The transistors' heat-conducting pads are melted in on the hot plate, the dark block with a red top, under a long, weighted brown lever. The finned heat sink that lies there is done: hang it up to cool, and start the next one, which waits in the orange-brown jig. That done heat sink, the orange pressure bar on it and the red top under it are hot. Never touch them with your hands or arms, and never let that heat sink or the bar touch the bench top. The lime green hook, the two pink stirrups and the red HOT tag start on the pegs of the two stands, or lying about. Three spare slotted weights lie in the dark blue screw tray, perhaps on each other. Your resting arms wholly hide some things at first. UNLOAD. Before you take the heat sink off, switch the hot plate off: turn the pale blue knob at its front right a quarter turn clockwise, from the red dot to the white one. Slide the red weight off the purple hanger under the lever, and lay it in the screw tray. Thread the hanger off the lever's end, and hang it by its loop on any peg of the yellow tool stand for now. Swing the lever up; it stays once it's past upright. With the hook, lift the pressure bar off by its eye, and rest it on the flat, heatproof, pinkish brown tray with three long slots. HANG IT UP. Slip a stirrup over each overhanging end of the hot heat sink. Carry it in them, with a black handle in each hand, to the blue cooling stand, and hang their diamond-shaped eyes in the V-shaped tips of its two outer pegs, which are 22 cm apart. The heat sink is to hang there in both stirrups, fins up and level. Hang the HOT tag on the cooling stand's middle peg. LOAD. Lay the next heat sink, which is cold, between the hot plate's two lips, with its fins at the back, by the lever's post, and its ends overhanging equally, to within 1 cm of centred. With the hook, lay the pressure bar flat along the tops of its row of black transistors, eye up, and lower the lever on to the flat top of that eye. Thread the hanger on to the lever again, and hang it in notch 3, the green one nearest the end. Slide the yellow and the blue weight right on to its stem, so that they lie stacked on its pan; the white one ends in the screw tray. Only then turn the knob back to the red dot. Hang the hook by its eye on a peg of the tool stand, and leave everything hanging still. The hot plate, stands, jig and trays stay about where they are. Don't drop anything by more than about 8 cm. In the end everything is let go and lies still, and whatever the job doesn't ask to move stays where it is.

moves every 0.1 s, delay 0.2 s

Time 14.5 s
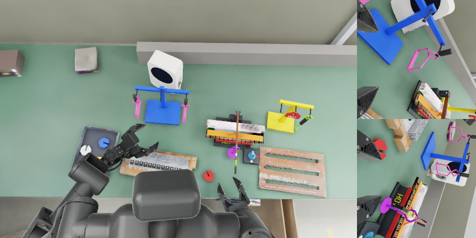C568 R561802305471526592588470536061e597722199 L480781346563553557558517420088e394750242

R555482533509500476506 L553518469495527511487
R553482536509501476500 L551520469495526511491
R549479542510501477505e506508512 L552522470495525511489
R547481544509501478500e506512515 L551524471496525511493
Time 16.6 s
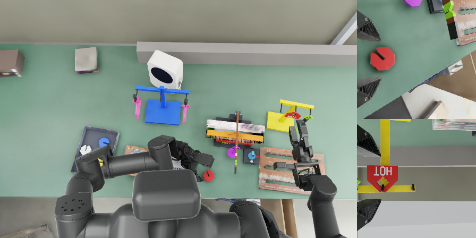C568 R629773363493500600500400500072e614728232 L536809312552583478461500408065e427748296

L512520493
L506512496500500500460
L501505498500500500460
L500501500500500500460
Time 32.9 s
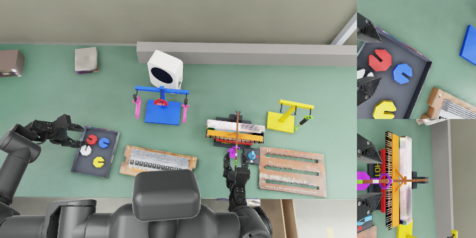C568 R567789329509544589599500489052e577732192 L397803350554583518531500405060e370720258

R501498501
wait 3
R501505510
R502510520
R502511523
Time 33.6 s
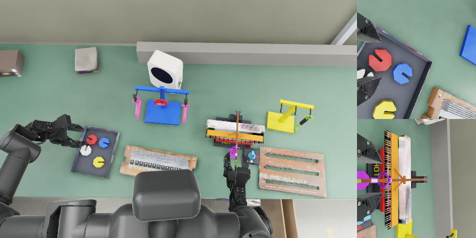C568 R567788330510544589599500489052e577733193 L397803350554583518531500405060e370720258

R501510521e512516521
R500506512500499500460e512507514
R499501505500499499460
R499501500500499500460
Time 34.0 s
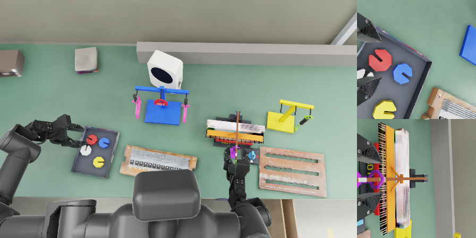C568 R568792338510544589599500488047e578739199 L397803350554583518531500405060e370720258

R500501500500500500468
R500501500500500500468
R500501499500500500468
R500496498
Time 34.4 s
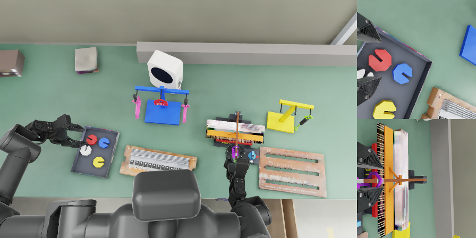C568 R568792338510544589599500489033e579740200 L397803350554583518531500405060e370720258

R500490498
R499491486
R497495474
R496502466
R494502466e504471480
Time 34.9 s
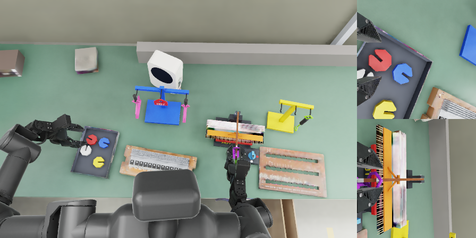C568 R568789335510543590599500489033e580736197 L397803350554583518531500405060e370720258

R494502466e505470482
R494502466
R494503465
R495503465
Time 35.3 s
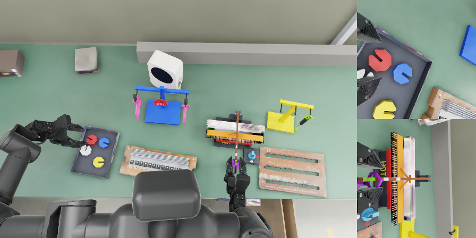C568 R567789322510543590599500489033e580725189 L397803350554583518531500405060e370720258

R495503465
R495503465
R497503478e503484495
R498504491e505494500
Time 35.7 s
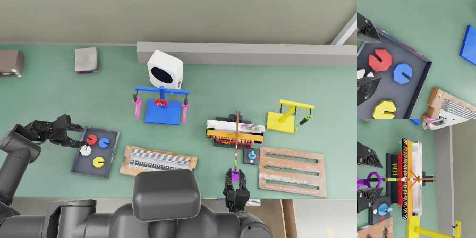C568 R565789309510543590599500489033e579715184 L397803350554583518531500405060e370720258

R498500499
hold
hold
hold
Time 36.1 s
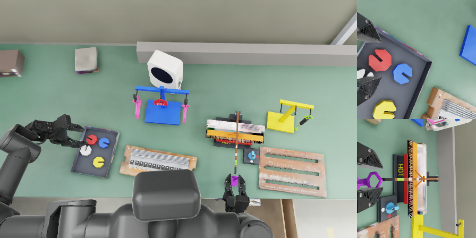C568 R565790305510544589599500489033e580711183 L397803350554583518531500405060e370720258

R506495494
R513490488
R522486489
R527483491
R528482499
R526484506
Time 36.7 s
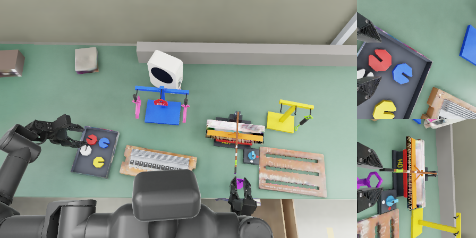C568 R571786302510544589599501489033e582704182 L397803350554583518531500405060e370720258

R524485518
R523487526
R525485541501500500490
R527483553502501501490
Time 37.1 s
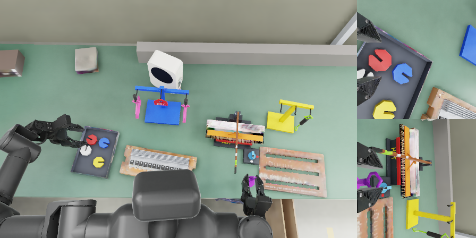C568 R583780306510545589599501488033e589700185 L397803350554583518531500405060e370720258

R528479561503501500490
R529479563503501500490
R529479564503501500490e525535537
R530480563503501499490e523534541
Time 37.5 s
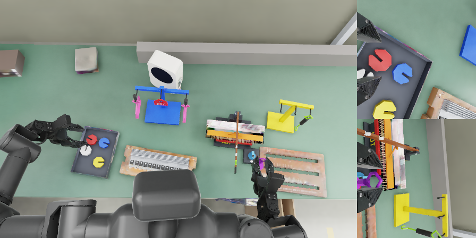C568 R592777325511546588599504486033e598708193 L397803350554583518531500405060e370720258

R531481564503502500490
R531484564503502500490
R526488556
R521492547501501500490
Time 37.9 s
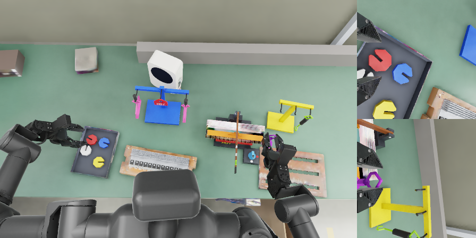C568 R604772349513545588598505483033e608719210 L397803350554583518531500405060e370720258

R514496532
R510495523e503508519
R504499511e499507508
R501498505
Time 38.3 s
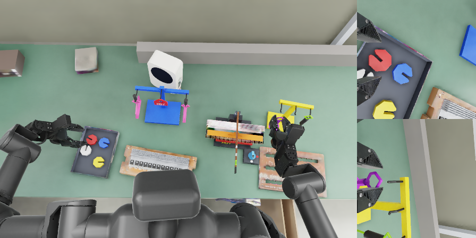C568 R612770366514544589598505482033e614722225 L397803350554583518531500405060e370720258

hold
hold
hold
R501500506
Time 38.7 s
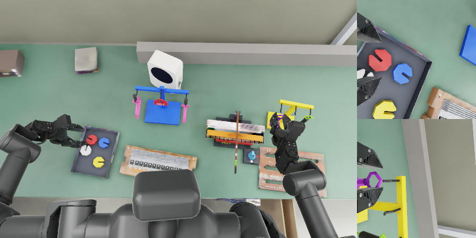C568 R613769367514544589598505482033e614724227 L397803350554583518531500405060e370720258

R502500513501499501490
R502500516
R503501516
R501504512
R500505509
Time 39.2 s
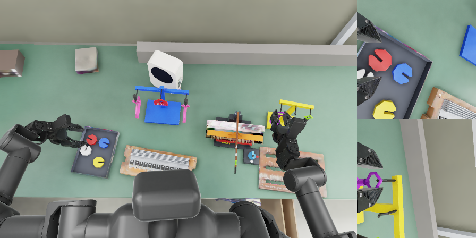C568 R614770371513543589598506482033e615725230 L397803350554583518531500405060e370720258

R500508505
R500508502
R500505500500500500516
R500501500500500500516
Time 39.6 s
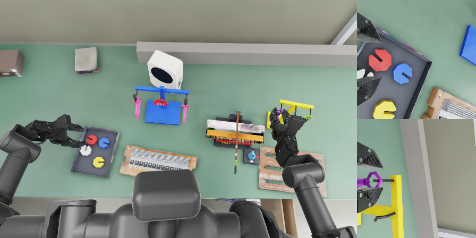C568 R614773374513543589598506483033e615726234 L397803350554583518531500405060e370720258

R500500501500500500514
R500500501500500500506
hold
hold
